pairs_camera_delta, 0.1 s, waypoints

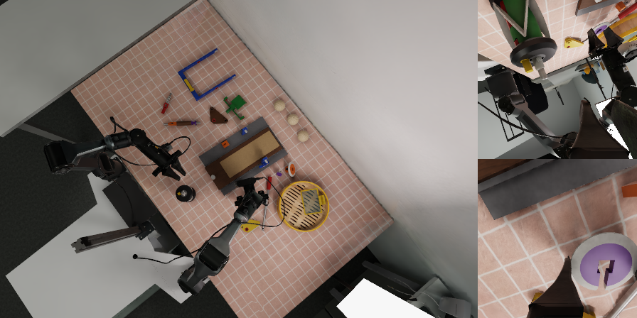R 53 179 1350, 0 14 99, 97 -23 3, 67. L -228 62 1195, 66 65 37, 75 -59 -31, 25. Camera 1400, 0 -14 -99

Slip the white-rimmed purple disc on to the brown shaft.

R: position x=+0 y=-1 z=-7 rotation rx=+0.5 ry=-0.3 rz=+0.0 grip=-41 | L: position x=+0 y=+1 z=+0 rotation rx=-0.4 ry=-0.4 rz=+0.3 grip=-1
